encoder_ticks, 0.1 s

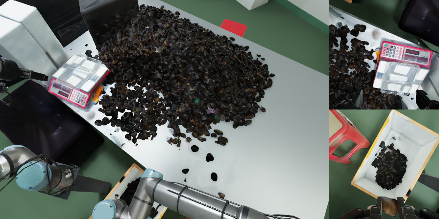R joints 172 -52 80 -117 -90 77, -39 162 64, 0 -1 -100, -10 100 -1, 29. L joints 73 -126 112 -103 -83 -15, 373 617 428, 46 -1 -89, 0 100 -1, 88. Camera 58 -15 1018, 44 10 -89, 23 -97 0
4009,1455,2957,712,1026,2923,29,2881,613,3322,879,1107,1879,88

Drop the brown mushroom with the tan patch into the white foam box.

4007,1454,2958,711,1026,2923,28,2881,613,3322,879,1107,1879,88
